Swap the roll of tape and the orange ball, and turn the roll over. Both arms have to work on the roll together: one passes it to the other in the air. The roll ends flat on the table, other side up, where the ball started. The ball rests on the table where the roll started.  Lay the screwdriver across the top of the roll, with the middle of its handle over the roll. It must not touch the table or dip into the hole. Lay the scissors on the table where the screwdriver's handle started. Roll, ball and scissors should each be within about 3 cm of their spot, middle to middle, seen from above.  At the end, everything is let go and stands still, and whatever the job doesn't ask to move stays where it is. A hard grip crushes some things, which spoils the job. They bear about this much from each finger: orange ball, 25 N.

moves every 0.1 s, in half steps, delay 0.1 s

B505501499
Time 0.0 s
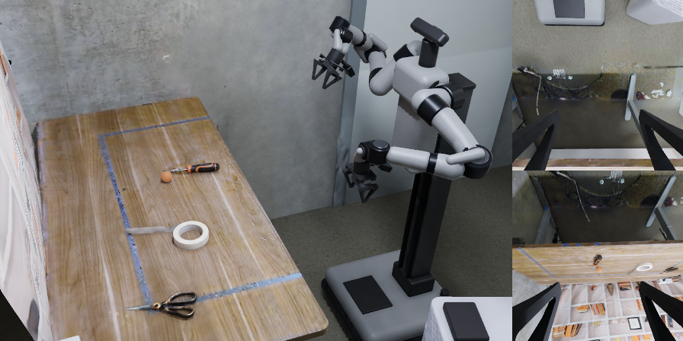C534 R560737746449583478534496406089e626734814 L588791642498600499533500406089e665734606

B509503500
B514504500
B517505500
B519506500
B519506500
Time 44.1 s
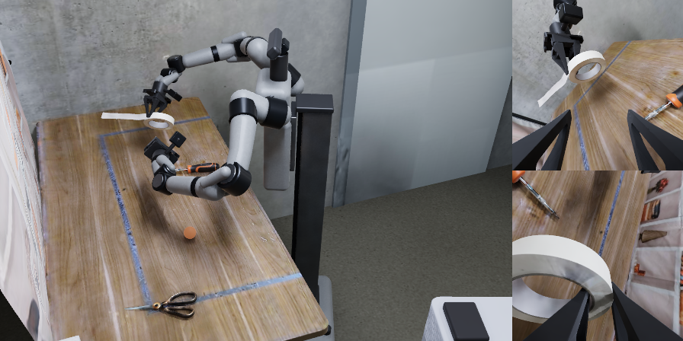C534 R400765728475565428451428452023e491715786 L420768686496517599572569491063e483736589

L536528576468530504500e460498529
L546528587461538509500e449492538
L554534588451544512500e439486546
L558538580443548514500e434476555
L559538566437550517500e430468563
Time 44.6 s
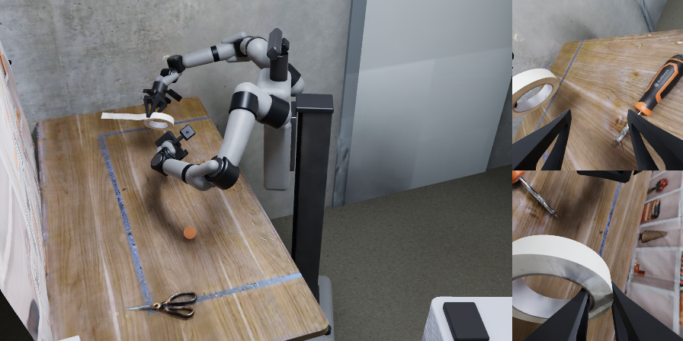C534 R400765728475565428451428452023e491715786 L432779702523549584560561448063e475734596

L555540546433548521500e433460567
L546534525432546525500e439452569
L534530506434540527500e447450568
L520520493440534526500e456450563
L509512485448526526500e468454554
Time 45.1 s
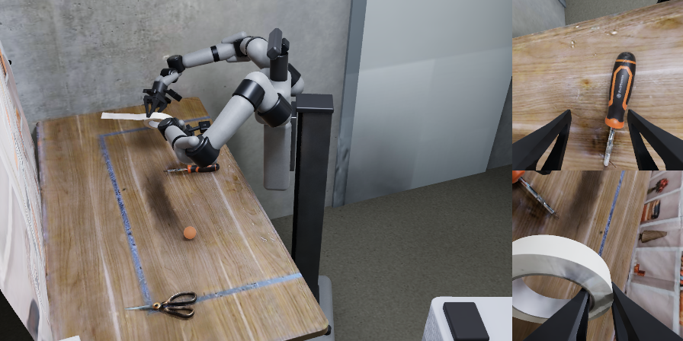C534 R400765728475565428451428452023e491715786 L446791707533591524519518404063e460724611

L501506486459518521500e477464544
L498498494477512514500e486476529
L498498500490504507500e493488515
L496500500
hold
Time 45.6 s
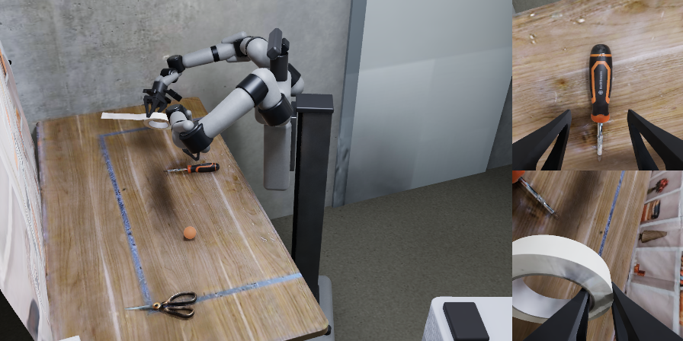C534 R400765728475565428451428452023e491715786 L446792704526597503510501401063e456718618

hold
hold
hold
hold
hold
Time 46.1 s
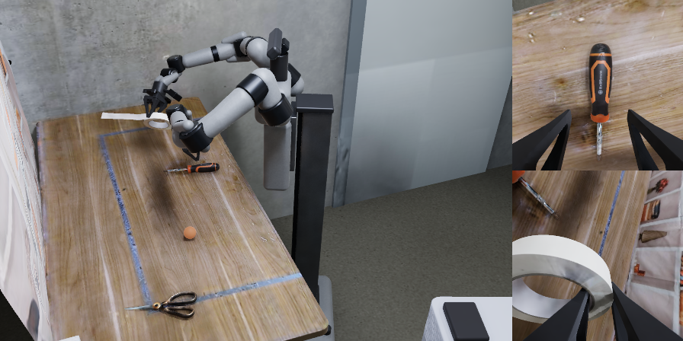C534 R400765728475565428451428452023e491715786 L446792705525597503510500401063e456719618

hold
L504514500
L508528499
L514548501500502500500
L516558505
L520556505
L516546505e499518510
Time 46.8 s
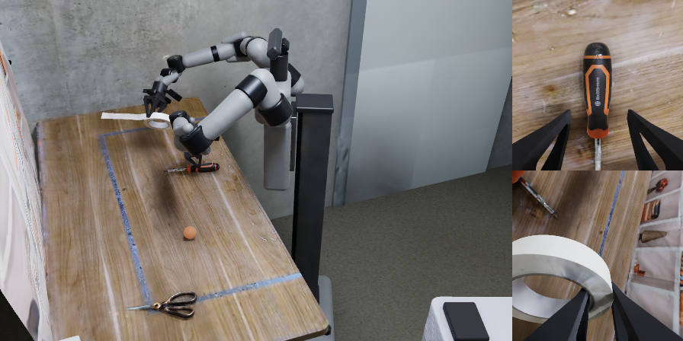C534 R400765728475565428451428452023e491715786 L448802704524597501508499400063e456722620

L510532505e499510508
L506522506
L502512506
L502512506
L502510504
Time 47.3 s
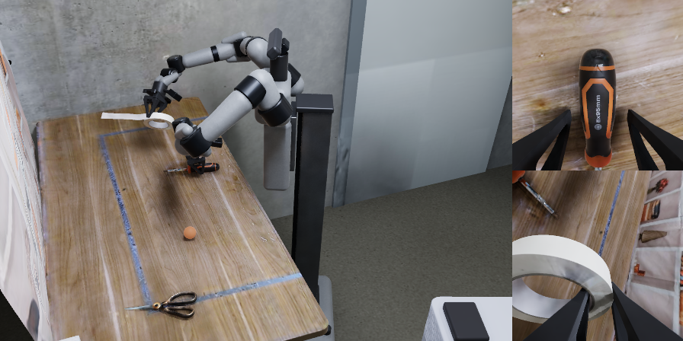C534 R400765728475565428451428452023e491715786 L449807704524597501509499400063e456724621

L504508504
L504504504502500500460
L502504504502500500460
L502502504502498498460
L502502504502498498466
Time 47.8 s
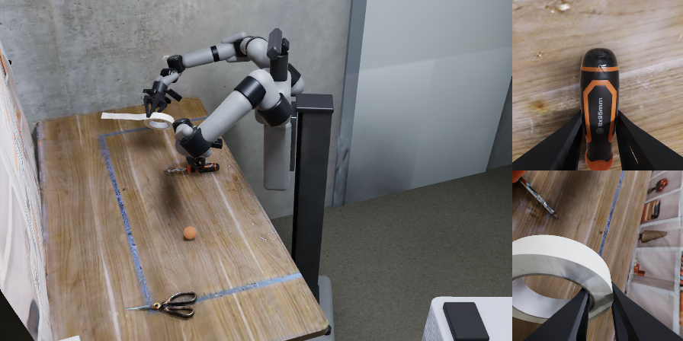C534 R400765728475565428451428452023e491715786 L449808704523597501508499400034e456725621

L502502504502498498466
L502502502502500500466
L502486502
L502468502
L502434502
L498410500
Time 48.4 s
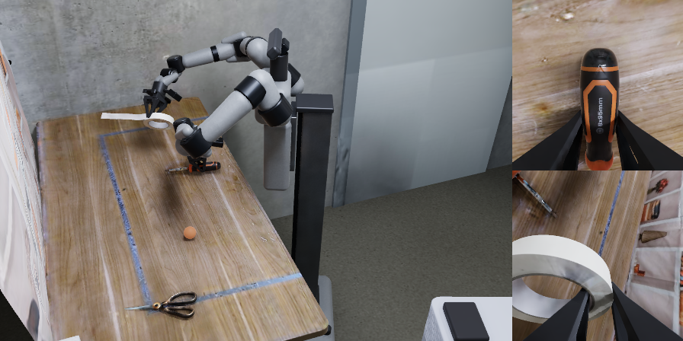C534 R400765727475565428451428452023e491715786 L452804705525597502509500400034e456723620

L490402499
L494408494
L498430494
L496448496
L500474494e502468500
